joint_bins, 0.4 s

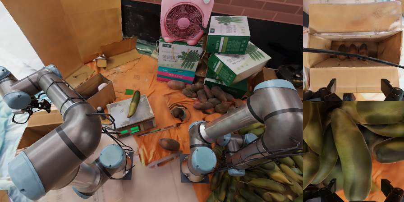R joints -3 -67 157 -172 -90 -138, 121 -464 77, 1 14 -99, -71 70 9, 87. L joints 138 -93 106 -103 -90 38, 209 652 421, -1 0 -100, -18 98 0, 88. Camera -195 43 1211, 54 0 -84, 4 -100 2

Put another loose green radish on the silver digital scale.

128 140 128 115 128 128 255 128 128 128 128 128 128 255
